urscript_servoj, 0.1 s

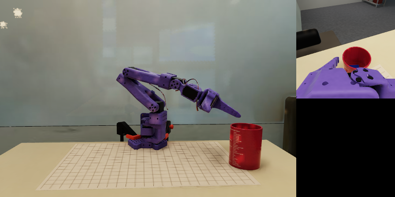R joints -71 -54 68 12 -87, 78 212 106, 28 84 -46, 95 -32 -1, 109. Camera 659 58 216, -99 -8 -12, -8 100 -1
servoj([-1.2468, -0.9470, 1.1931, 0.2178, -1.5268])
rq_move(13)

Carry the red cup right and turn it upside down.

servoj([-1.2620, -0.8505, 1.4358, -0.2237, -1.5252])
rq_move(11)
